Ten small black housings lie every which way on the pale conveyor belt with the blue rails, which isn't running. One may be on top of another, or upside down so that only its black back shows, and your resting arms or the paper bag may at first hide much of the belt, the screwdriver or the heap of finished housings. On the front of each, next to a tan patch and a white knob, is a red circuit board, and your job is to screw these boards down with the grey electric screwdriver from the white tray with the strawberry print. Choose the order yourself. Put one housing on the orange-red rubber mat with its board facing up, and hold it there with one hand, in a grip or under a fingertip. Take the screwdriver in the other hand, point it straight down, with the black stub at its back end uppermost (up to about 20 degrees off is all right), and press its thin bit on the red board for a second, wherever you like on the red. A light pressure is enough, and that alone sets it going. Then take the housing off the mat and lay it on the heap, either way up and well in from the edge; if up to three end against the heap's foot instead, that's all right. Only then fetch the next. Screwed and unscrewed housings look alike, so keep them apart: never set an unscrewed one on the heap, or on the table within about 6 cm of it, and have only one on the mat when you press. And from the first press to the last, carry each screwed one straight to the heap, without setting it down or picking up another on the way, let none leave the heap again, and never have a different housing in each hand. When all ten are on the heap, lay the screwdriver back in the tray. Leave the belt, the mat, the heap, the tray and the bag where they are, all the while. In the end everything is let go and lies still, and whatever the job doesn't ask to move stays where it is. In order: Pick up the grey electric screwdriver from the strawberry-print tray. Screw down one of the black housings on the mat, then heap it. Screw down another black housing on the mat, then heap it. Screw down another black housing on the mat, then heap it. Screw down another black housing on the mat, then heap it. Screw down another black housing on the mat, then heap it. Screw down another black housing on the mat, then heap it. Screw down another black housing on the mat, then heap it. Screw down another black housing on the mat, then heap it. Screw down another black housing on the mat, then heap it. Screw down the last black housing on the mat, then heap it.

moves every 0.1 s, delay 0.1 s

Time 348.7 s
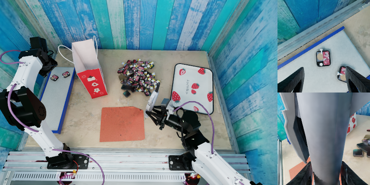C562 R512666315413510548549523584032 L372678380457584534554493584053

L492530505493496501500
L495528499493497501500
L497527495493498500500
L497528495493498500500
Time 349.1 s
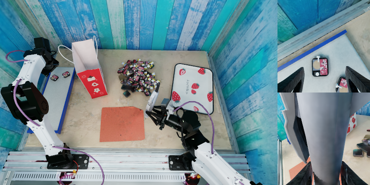C562 R512666315413510548549523584032 L369684385455584531550496586053

L498530494492499499500
L499532492491499499500
L499533491491499499500
L499533490491499499500
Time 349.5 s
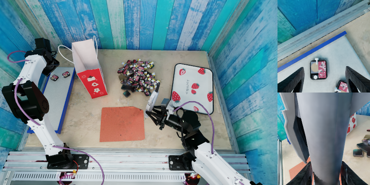C562 R512666315413510548549523584032 L369686386454583531550495587053

L499534489490499499500
L500532489490499499500
L499529489490499499500
L500527489491499499500
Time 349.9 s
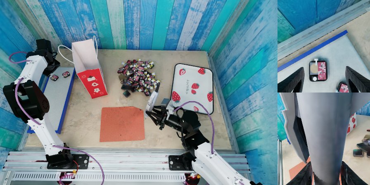C562 R512666315413510548549523584032 L369688386454584530550496587053

L500525489491499499500
L500524489491499499500
L500524489491500499500
L500525489491500499500
L500524489491500499500
L500524489491500499500
L500524489491500499500
L500524488491500499500
L500524488491500499500
L500523489492499499500
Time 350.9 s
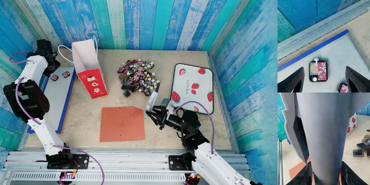C562 R512666315413510548549523584032 L369689386454584529549497587053

L500519490493500499500
L500518490493500499500
L500518491493500500500
L501517491493500500500
L501517491493500499500
L501517491493500499500
L501517491493500499500
L501517491493500499500
L501517491493500499500
L501517491493500499500
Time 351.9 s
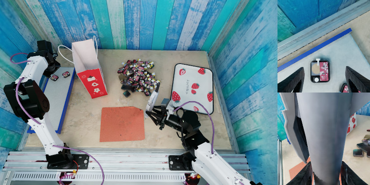C562 R512666315413510548549523584032 L369690385454584528549498587053

L501515491494500499500
L501511492495500500500
L501506493496500500500
L501503495
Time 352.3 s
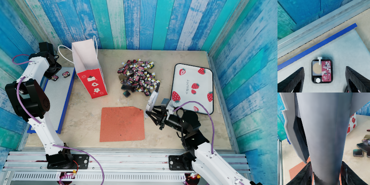C562 R512666315413510548549523584032 L369694384455585525549500587053

L501503495
L501502495
L501511493497499500505
L501518491497498500505
L501521491497498500500
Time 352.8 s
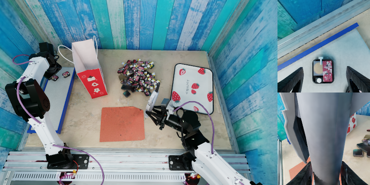C562 R512666315413510548549523584032 L369695383454586524549502587057

L501517497
L500511503
L500509505503499501500
L500507505
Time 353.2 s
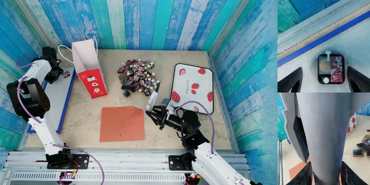C562 R512666315413510548549523584032 L369701381454587520548505588058

L500507504
L501507504
L501508504
L501509504
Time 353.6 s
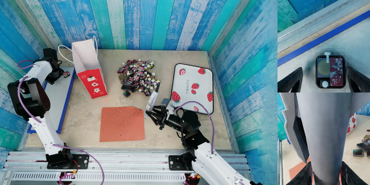C562 R512666315413510548549523584032 L369703381454586521548504588058

L501508503
L502508502
L503507500
L503507500
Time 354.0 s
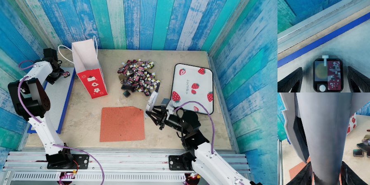C562 R512666315413510548549523584032 L368703382453585523547502588058

L503508499
L503507499
L503507499
L503507499
L503507499
L503508499
L503507499
L503507499
L503507498
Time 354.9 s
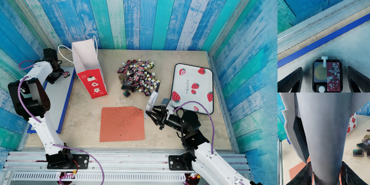C562 R512666315413510548549523584032 L368703382453585523547502588058

L503507498
L504507498499501499495
L504507498499501499495
L504507497498501498495
L504507496497501498495
L504507496497501498495
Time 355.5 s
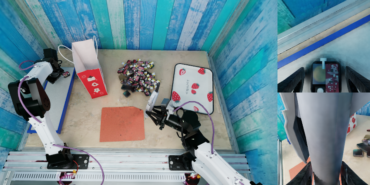C562 R512666315413510548549523584032 L368703383452584524547501588052

L505507496497501498495
L505507496497501498495
L505507496497501498495
L505507496497501498495
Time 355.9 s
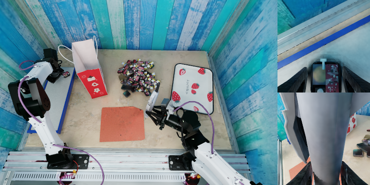C562 R512666315413510548549523584032 L368703383452584524547501589045

L505507496497501498495
L505507495497501497495
L505507495497501497495
L506507495497501497495
